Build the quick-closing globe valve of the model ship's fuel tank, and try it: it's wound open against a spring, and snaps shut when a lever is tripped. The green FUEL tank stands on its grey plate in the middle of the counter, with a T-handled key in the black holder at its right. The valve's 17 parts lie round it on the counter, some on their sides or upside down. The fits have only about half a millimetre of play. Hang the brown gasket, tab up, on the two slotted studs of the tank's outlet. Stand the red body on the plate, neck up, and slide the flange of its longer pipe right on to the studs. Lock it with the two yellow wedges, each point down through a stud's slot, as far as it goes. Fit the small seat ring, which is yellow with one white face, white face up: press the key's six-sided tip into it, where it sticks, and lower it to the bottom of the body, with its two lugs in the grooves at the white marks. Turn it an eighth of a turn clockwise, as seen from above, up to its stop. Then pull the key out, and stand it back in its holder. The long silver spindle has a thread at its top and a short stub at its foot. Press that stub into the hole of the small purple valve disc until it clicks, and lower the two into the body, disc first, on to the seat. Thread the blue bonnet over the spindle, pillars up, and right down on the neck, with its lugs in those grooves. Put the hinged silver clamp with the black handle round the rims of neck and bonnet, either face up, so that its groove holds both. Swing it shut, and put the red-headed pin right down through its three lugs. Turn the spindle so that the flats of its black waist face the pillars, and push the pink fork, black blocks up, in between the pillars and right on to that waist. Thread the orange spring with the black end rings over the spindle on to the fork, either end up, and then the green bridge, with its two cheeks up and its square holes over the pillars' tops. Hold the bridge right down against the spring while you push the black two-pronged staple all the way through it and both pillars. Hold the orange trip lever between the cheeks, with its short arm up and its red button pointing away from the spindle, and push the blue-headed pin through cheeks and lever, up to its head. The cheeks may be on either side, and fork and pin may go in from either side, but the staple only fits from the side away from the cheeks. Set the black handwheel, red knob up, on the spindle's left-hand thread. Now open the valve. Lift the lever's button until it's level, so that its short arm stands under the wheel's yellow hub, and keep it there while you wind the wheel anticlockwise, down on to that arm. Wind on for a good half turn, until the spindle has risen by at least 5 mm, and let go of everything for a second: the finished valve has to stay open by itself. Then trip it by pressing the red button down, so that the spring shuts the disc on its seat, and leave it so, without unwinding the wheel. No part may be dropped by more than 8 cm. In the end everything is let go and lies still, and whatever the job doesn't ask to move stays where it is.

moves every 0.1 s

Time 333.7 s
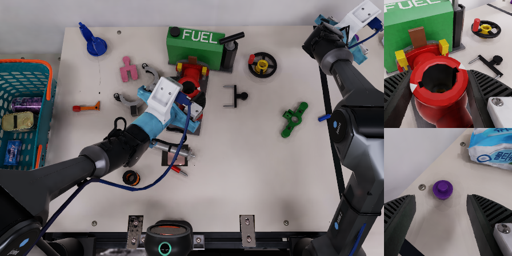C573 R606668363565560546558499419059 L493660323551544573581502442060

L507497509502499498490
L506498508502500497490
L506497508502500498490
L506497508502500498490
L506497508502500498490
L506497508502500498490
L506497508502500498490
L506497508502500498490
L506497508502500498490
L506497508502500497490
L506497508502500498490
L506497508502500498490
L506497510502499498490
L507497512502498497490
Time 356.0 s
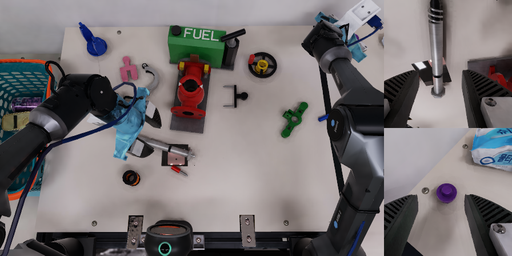C573 R607668366566559546557500418054 L470665291531595493529498596051

R512515505499504500500
R515516503498505500500
R514513503498504500500
R513513502498503500500
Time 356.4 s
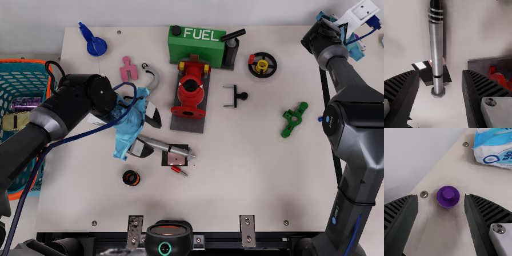C573 R609672368567560544554500416054 L470665291531595493529497596051

R512511501
R512511501
R512511501
R511510502
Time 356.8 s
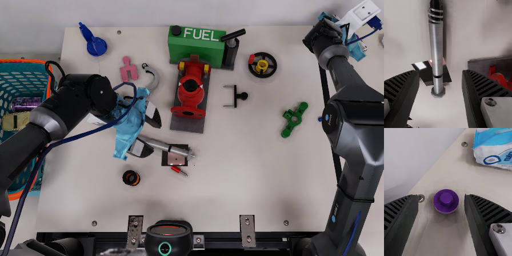C573 R612674369568560543554499416054 L470665291531595493529497596051

R510510503
R509509503
R507508501
R505507500
